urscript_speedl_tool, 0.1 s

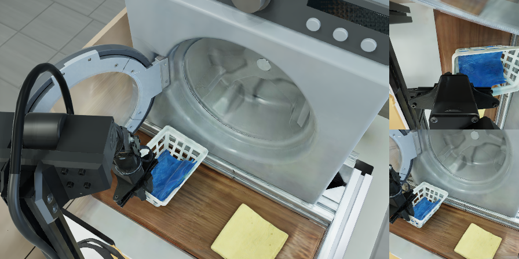R -91 623 283, 9 100 0, 56 -5 82, 7. Camera 715, 0 84 55, 100 0 0

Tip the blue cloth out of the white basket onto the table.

speedl(in_tool([-0.087, 0.015, -0.050, 0.15, 0.58, -0.25]), a=5)
rq_move(255)
